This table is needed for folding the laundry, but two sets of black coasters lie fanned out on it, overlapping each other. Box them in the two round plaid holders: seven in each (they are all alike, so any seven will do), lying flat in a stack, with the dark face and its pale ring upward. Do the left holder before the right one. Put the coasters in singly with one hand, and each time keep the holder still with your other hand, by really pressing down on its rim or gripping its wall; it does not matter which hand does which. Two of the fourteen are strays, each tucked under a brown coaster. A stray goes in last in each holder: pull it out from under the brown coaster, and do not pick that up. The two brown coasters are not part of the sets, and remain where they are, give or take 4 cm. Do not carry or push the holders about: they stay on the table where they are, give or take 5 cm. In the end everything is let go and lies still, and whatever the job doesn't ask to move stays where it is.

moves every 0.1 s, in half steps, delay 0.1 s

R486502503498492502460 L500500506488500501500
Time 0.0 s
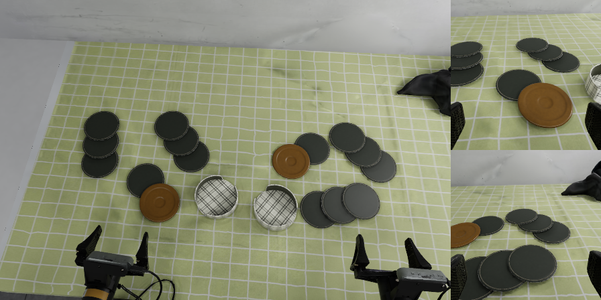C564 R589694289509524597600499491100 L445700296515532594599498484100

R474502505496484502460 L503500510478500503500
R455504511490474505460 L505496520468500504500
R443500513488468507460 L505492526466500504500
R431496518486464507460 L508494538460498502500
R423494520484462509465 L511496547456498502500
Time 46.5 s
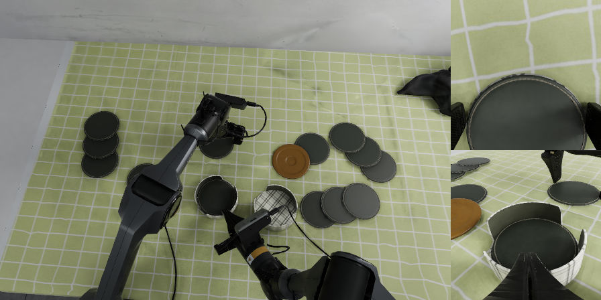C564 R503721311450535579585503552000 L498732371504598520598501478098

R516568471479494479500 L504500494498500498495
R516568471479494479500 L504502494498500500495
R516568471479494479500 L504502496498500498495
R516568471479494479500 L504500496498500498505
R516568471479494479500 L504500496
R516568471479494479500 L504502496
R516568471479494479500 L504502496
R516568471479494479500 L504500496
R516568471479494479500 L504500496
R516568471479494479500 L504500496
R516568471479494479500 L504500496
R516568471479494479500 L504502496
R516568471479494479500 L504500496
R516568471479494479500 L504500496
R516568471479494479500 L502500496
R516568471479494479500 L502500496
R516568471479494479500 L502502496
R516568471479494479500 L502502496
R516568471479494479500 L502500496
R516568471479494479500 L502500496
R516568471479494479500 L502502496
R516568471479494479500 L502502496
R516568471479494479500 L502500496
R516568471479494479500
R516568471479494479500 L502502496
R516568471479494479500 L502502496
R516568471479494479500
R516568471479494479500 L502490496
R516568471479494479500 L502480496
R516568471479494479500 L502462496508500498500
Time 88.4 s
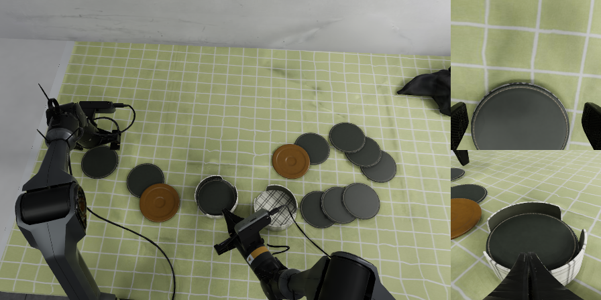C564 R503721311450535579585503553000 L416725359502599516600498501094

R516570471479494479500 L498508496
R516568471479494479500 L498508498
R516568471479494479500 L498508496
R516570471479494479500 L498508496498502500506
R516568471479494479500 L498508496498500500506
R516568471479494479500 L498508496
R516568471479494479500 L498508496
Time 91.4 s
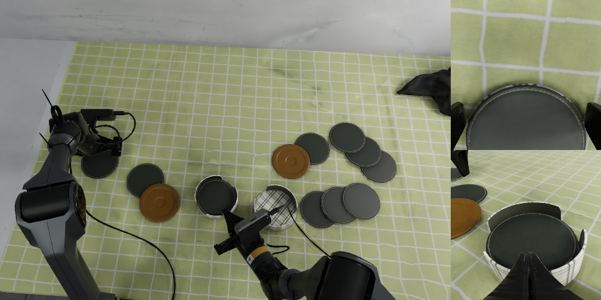C564 R503721311450535579585503553000 L414731357501599517600499501098

R516568471479494479500 L501504482
R516568471479494479500 L501504484496502498495
R516568471479494479500 L501504488496502498495
R516568471479494479500 L501504490496502498490
R516568471479494479500 L501504490496500498495
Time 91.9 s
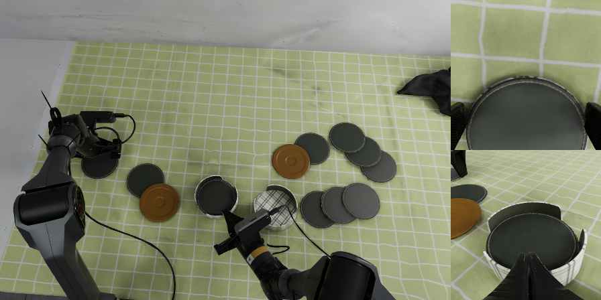C564 R503721311450535579585503553000 L414731356501599517600499501097

R516568471479494479500 L501504490496500498495
R516568471479494479500 L501504490496500498495
R516568471479494479500 L501504490496500498505
R516568471479494479500 L501504490
R516568471479494479500 L501504490
R516568471479494479500 L501504490
R516568471479494479500 L500504492
R516568471479494479500 L500504492
R516568471479494479500 L502504492
R516568471479494479500 L502504494
R516568471479494479500 L500504494
R516568471479494479500 L500504494
R516568471479494479500 L500504494
R516568471479494479500 L500504494
R516568471479494479500 L502504494
R516568471479494479500 L502504494
R516568471479494479500 L500504494
R516568471479494479500 L500502494
R516568471479494479500 L502504494
R516568471479494479500 L502504494
R516568471479494479500 L500502494
R516568471479494479500 L502504494
R516568471479494479500 L502504494
R516568471479494479500 L500504494
R516568471479494479500 L500504494
R516568471479494479500 L502502494
R516568471479494479500 L502494494
R516568471479494479500 L502484494
R516568471479494479500 L516468491502500500500
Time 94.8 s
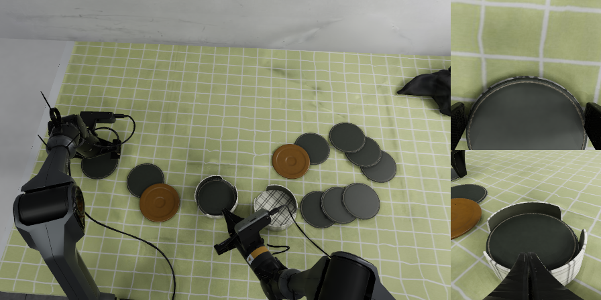C564 R503721311450535579585503553000 L414731355501599516600499500097

R516568471479494479500 L530454492510502499500
R516568471479494479500 L552432495520502501500
R516568471479494479500 L572416498528504500500
R516568471479494479500 L584420503528502500500
R516568471479494479500 L586430503526500499500
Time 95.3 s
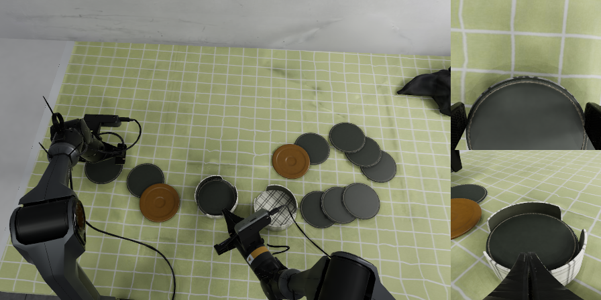C564 R503721311450535579585503553000 L422723349502598519600499497097

R516568471479494479500 L584442501524500499500
R516568471479494479500 L584456499522500499500
R516568471479494479500 L584464499520500501500
R516568471479494479500 L586470499518500501500
R516568471479494479500 L588474499516502501500
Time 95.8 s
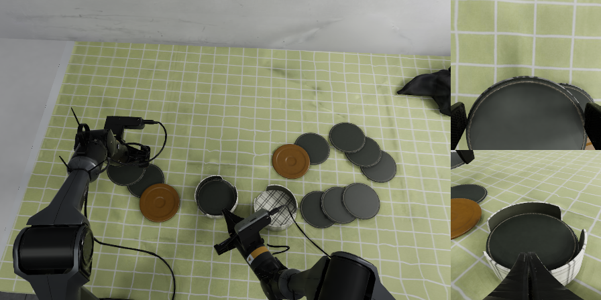C564 R503721311450535579585503553000 L439716346503596528600498496097

R516568471479494479500 L588476499516502499500
R516568471479494479500 L590478497514500499500
R516568471479494479500 L590478497514500497500
R516568471479494479500 L592478497514500497500
R516568471479494479500 L592478497516502497500
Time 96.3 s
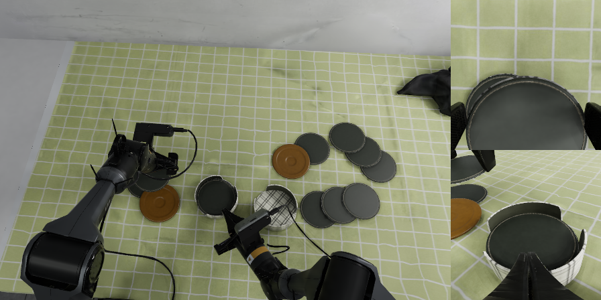C564 R503721311450535579585503553000 L457716342502595530600500494097

R516568471479494479500 L594478497516502497500
R516568471479494479500 L594478495516502497500
R516568471479494479500 L596478495514500495500
R516568471479494479500 L596478495514500495500
R516568471479494479500 L598480497514502495500
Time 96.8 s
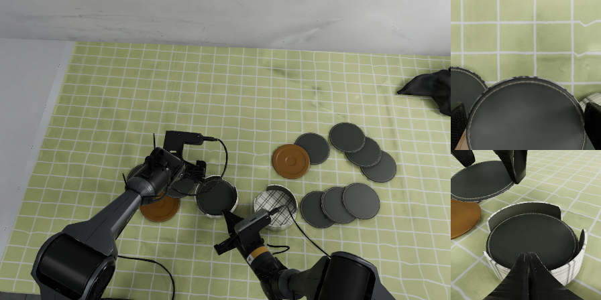C564 R503721311450535579585503553000 L474715337501594535600502492097

R516568471479494479500 L596484495512502495500
R516568471479494479500 L596490493510502495500
R516568471479494479500 L590492493510500495500
R516568471479494479500 L570490496508500496500
R516568471479494479500 L558494499508500496500
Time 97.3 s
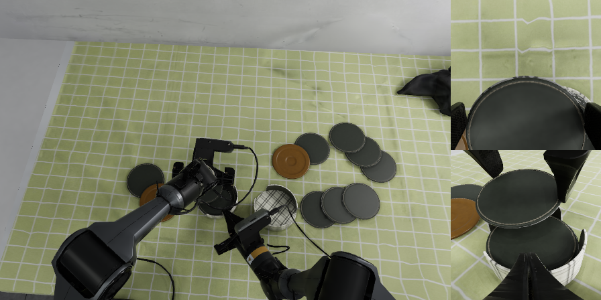C564 R503721311450535579585503553000 L491716334502592538600502491097

R516568471479494479500 L552496501508500496500
R516568471479494479500 L540502498506500496500
R516568471479494479500 L528506494506500494500
R516568471479494479500 L520498499506500494500
R516568471479494479500 L516500495506502494500
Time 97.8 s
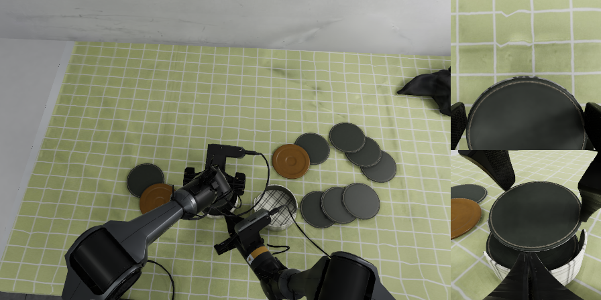C564 R503721311450535579585503553000 L496719332501592539600503491097

R516568471479494479500 L518500495506502494500
R516568471479494479500 L518500493506502494500
R516568471479494479500 L520496493508502494500
R516568471479494479500 L517496489506502494500
R516568471479494479500 L517500485504500492500
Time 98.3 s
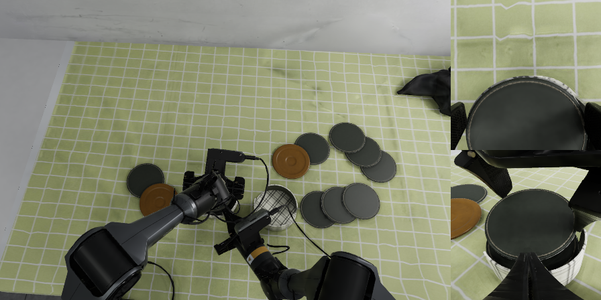C564 R503721311450535579585503553000 L496720330501592540599504490096

R516568471479494479500 L517498487504500492500
R516568471479494479500 L516494493504500492500
R516568471479494479500 L516492497504500494500
R516568471479494479500 L516492497502500494500
R516568471479494479500 L516492497502500494500
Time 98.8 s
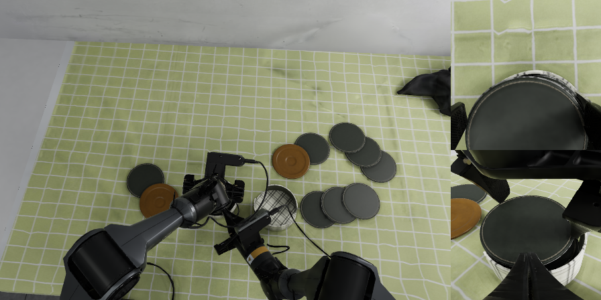C564 R503721311450535579585503553000 L496721329501591541599503490096

R516568471479494479500 L516494497502500494500
R516568471479494479500 L516492497504500494500
R516568471479494479500 L516492497504500494500
R516568471479494479500 L516494497502500494500
R516568471479494479500 L516494497502500494500
R516568471479494479500 L516492497502500494500
R516568471479494479500 L516492497
R516568471479494479500 L516494497
R516568471479494479500 L516492497
R516570471479494479500 L516492497
R516568471479494479500 L516492497
R516568471479494479500 L516492497
R516570471479494479500 L516492497
R516570471479494479500 L516494497
R516570471479494479500 L514494497
R516570469479494479500 L510494499
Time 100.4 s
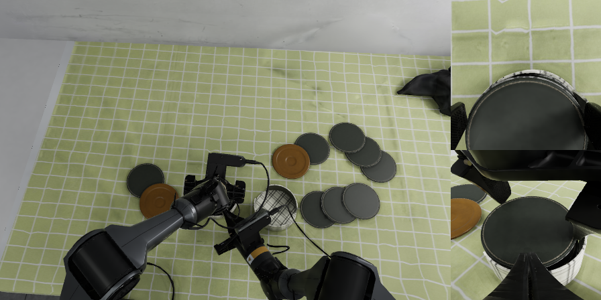C564 R503721311450535579585503553000 L497721328502591541599502490096

R518570471479496479500 L506494502
R518570471479496479500 L504494504
R518570471479496479500 L504494504
R518570471479496479500 L504494504
R518570471479496479500 L504494504
R518570471479496479500 L504494504502500498514
R518570471479496479500 L504494504
R518572471479496479500 L502494504
R518572471479494479500 L502494504
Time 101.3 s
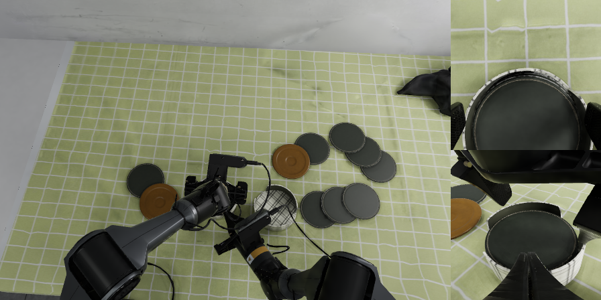C564 R503721311450535579585503553000 L497721328503591541599502490099

R518572471479494479500 L502494504
R518572471479496479500 L502494504
R518570471481496479500 L479478511500496498500
R518572471481496479500 L457464518496492498500
R518572471481496479500 L417468529492486500500
R518572471479494479500 L386480538488480503500
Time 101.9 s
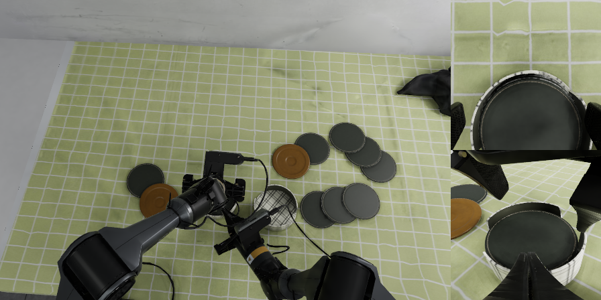C564 R503721311450535579585503553000 L494718329504592540600499493099

R518572471479494479500 L368496543484478503500
R518572471479496479500 L362510542484476503500
R518572471479496479500 L360520538482476501500
R518572471479496479500 L362526536480476501500
R518572471479494479500 L374534533478480499500
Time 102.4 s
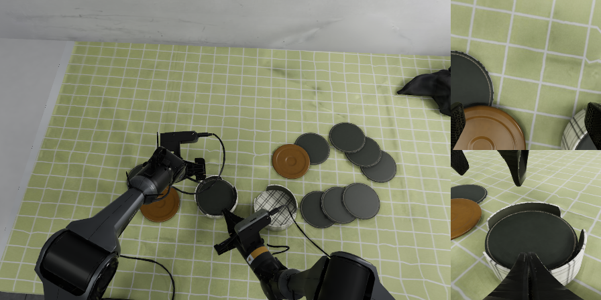C564 R503721311450535579585502553000 L468718338497595531599499512099

R518572471479494479500 L386538532478484497500
R520572471479496479500 L413536527480488497500
R518570471479496479500 L435534520482492497500
R519570473479496479500 L463522510488496499495
R518570471479494479500 L480512505494500500495
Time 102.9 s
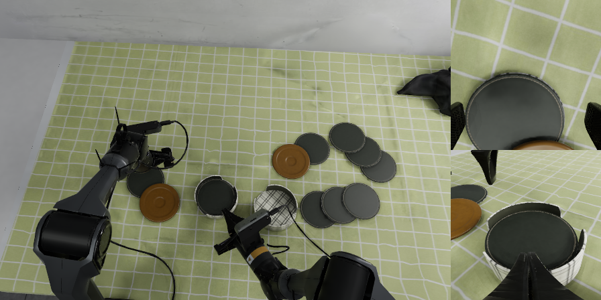C564 R503721311450535579585502553000 L449725343496599517597500523098

R518570471479496479500 L490504503498502500495
R518570471479496479500 L492502504
R518570471479494479500 L492502504
R518570471479494479500 L492502504
R519570473479496479500 L492502504
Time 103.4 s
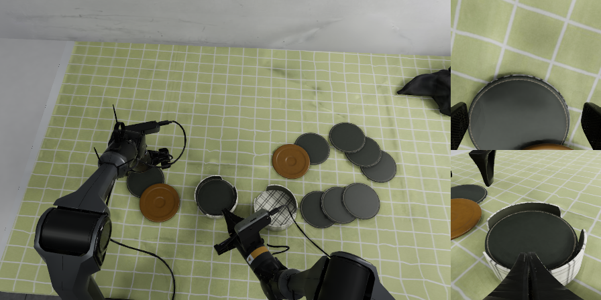C564 R503721311450535579585502553000 L448726343497599515597499523093

R518570471479496479500 L492502502
R518570471479494479500 L494500502500500502506
R518570471479496479500 L498500502500500502506
R519570473479496479500
R518570471479494479500
